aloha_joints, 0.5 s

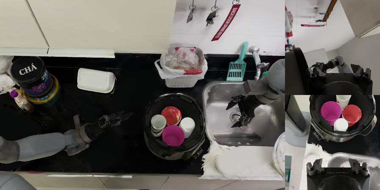R joints -88 -50 41 92 60 4 -75, 420 -327 467, -4 24 -97, 99 14 0, 74. L joints 160 29 -73 -102 -147 1 79, 415 76 477, 29 -82 50, -36 39 85, 80. Camera 29 10 1308, 49 1 -87, 5 -100 2
[2.796, 0.507, -1.268, -1.788, -2.562, 0.011, 1.378, 0.79, -1.535, -0.867, 0.723, 1.603, 1.039, 0.066, -1.313, 0.73]

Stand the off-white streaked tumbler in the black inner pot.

[2.796, 0.507, -1.268, -1.788, -2.562, 0.011, 1.378, 0.79, -1.519, -0.891, 0.657, 1.573, 1.064, 0.126, -1.318, 0.74]
